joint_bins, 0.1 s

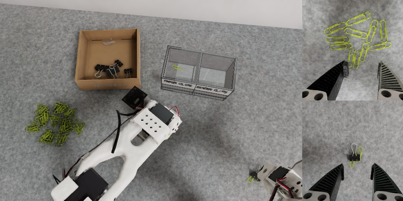R joints 39 -31 44 64 -78, 115 -235 73, 19 -15 -97, -57 -82 2, 36. L joints 29 25 -4 66 2, 202 -27 32, 3 -3 -100, 81 -58 5, 37. Camera 113 -19 497, 31 6 -95, 10 -99 -3

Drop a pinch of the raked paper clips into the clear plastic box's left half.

128 128 128 128 128 84 128 128 128 128 128 84
